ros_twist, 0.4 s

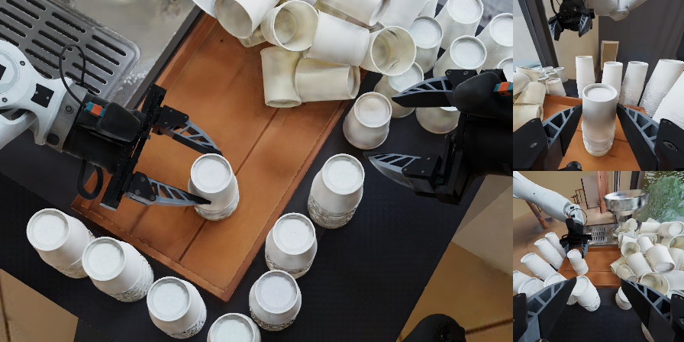R 429 -60 188, 12 81 -57, 96 -25 -15, 70. L 371 132 85, -16 -94 -30, -99 17 1, 49. Camera 143 28 959, 27 5 -96, 19 -98 0

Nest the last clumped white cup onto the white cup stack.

right_twist: {linear: {x: 0.000, y: 0.000, z: 0.000}, angular: {x: 0.00, y: 0.00, z: 0.00}}
right_gripper: {position: 0.071}
left_twist: {linear: {x: -0.001, y: -0.001, z: -0.013}, angular: {x: 0.00, y: 0.00, z: 0.00}}
left_gripper: {position: 0.047}
